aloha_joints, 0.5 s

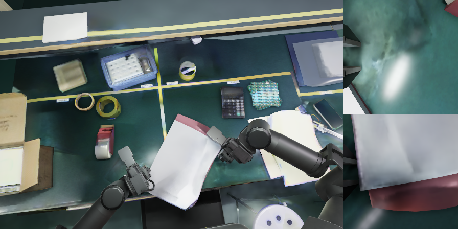R joints -38 -52 59 -110 -106 77 -51, 288 -208 18, 3 3 -100, 65 -76 0, 24. L joints 6 44 -32 -128 111 20 90, 246 176 19, 11 5 -99, 41 -91 0, 30. Camera 217 43 960, 29 -4 -95, -12 -99 0
[0.108, 0.766, -0.557, -2.232, 1.937, 0.341, 1.572, 0.29, -0.659, -0.916, 1.035, -1.925, -1.852, 1.341, -0.891, 0.22]

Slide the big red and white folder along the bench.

[0.231, 0.848, -0.778, -2.398, 1.816, -0.165, 1.574, 0.29, -0.935, -0.739, 1.219, -1.777, -1.474, 1.488, -0.432, 0.23]
